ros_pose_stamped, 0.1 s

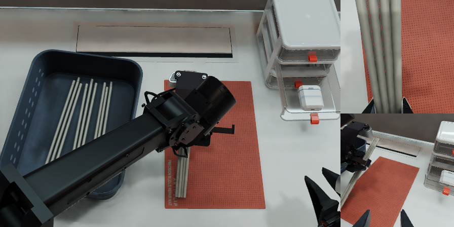R 247 -264 220, 86 40 -33, 42 -91 -1, 27. L 406 -73 86, 48 -9 -87, -11 -99 4, 23. Camera 4 0 861, 49 -5 -87, -2 -100 5
right_pose: {position: {x: 0.2474, y: -0.2636, z: 0.2198}, orientation: {x: -0.797, y: -0.173, z: -0.564, w: 0.128}}
right_gripper: {position: 0.0275}
left_pose: {position: {x: 0.4059, y: -0.0733, z: 0.0857}, orientation: {x: 0.967, y: -0.047, z: 0.249, w: 0.035}}
left_gripper: {position: 0.0234}

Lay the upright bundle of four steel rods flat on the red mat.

right_pose: {position: {x: 0.2473, y: -0.2636, z: 0.2197}, orientation: {x: -0.797, y: -0.173, z: -0.564, w: 0.128}}
right_gripper: {position: 0.0283}
left_pose: {position: {x: 0.4086, y: -0.0652, z: 0.0813}, orientation: {x: 0.975, y: -0.023, z: 0.221, w: 0.012}}
left_gripper: {position: 0.0000}
